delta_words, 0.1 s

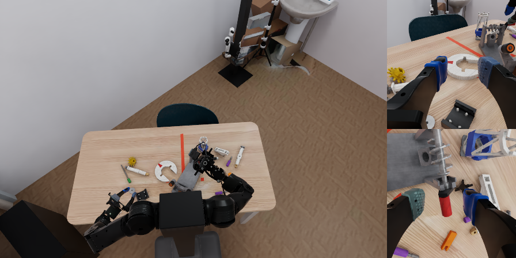R 38 1196 498, -3 89 46, 54 -37 75, 45. L -326 1160 315, 57 1 82, 82 0 -57, 37. Camera 1334, -1 86 51, 100 1 0

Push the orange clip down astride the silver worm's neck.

R right 26 down 2 near 12 tipnear 4 cw 5 close 1 L right 0 open 1
